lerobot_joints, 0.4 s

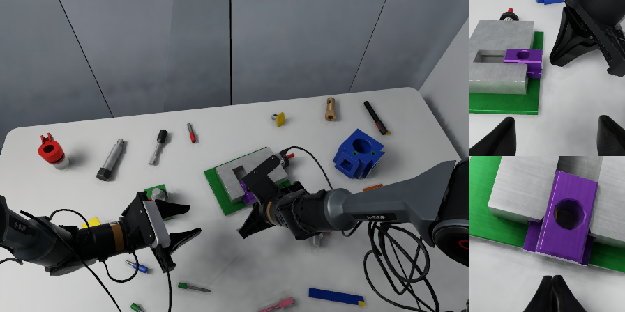R joints 48 116 -51 -73 16 84, 310 -53 34, 47 14 -87, 50 -85 13, 0. L joints -3 112 -27 71 -63 -9, 269 104 103, 29 -86 -42, -95 -32 2, 52. Camera 10 48 710, 55 -8 -83, -14 -99 0
{"right_j1.pos": 48.1, "right_j2.pos": 115.8, "right_j3.pos": -51.2, "right_j4.pos": -73.0, "right_j5.pos": 16.5, "right_j6.pos": 84.0, "right_grip.pos": 0, "left_j1.pos": -2.7, "left_j2.pos": 112.2, "left_j3.pos": -27.0, "left_j4.pos": 71.4, "left_j5.pos": -63.3, "left_j6.pos": -9.3, "left_grip.pos": 53}

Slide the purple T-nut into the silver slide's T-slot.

{"right_j1.pos": 48.1, "right_j2.pos": 116.6, "right_j3.pos": -51.7, "right_j4.pos": -74.8, "right_j5.pos": 16.4, "right_j6.pos": 85.7, "right_grip.pos": 0, "left_j1.pos": -2.7, "left_j2.pos": 112.2, "left_j3.pos": -27.0, "left_j4.pos": 71.4, "left_j5.pos": -63.3, "left_j6.pos": -9.3, "left_grip.pos": 52}
